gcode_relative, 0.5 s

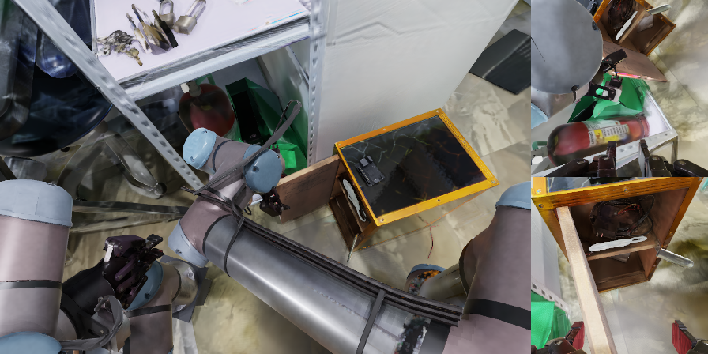R 316 22 376, 14 -45 -88, -95 -30 0, 88. L 81 203 587, 70 -8 -71, -71 3 -71, 26. Camera 66 -81 1061, 37 22 -90, 26 -96 -13

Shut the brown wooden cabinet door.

T1 G91 G1 X-17.7 Y-18.0 Z0.0 A-0.1 B0.0 C1.1 S87.6
T2 G91 G1 X0.0 Y0.0 Z0.0 A0.0 B0.0 C0.0 S25.2
